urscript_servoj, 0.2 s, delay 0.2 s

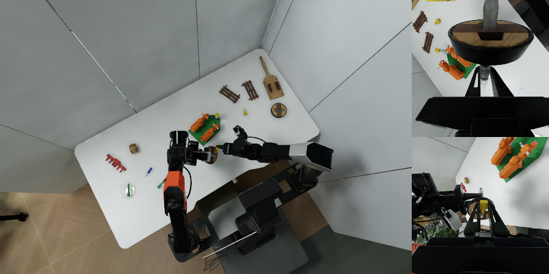R joints 50 98 -58 -4 -8 72, 301 -16 226, 57 52 -64, -22 -65 -73, 14. L joints -27 121 -97 51 -30 99, 328 72 159, -10 -54 -83, -79 55 -26, 20. Camera 119 148 1462, 20 -10 -98, -46 -89 0
servoj([0.8691, 1.7170, -1.0170, -0.0634, -0.1431, 1.2598]) # right
rq_move(218) # right
servoj([-0.4642, 2.1131, -1.6987, 0.8916, -0.5257, 1.7325]) # left
rq_move(202) # left

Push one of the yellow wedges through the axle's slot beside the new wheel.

servoj([0.8735, 1.7142, -1.0212, -0.0824, -0.1379, 1.2671]) # right
rq_move(255) # right
rq_move(255) # left
